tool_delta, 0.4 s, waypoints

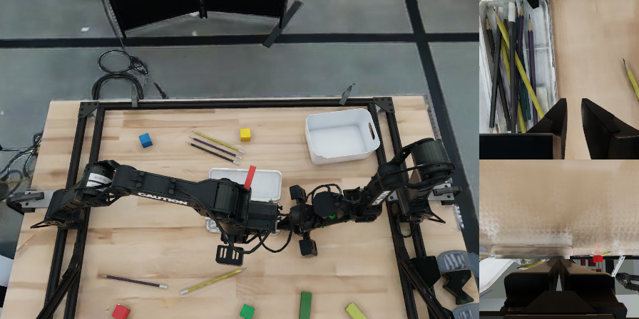R 99 1013 268, -87 49 -10, 11 0 -99, 0. L -10 923 235, 12 99 3, -12 4 -99, 11. Camera 1035, 0 91 42, 100 1 0

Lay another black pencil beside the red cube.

R505500499500503501500 L491426565495484507499
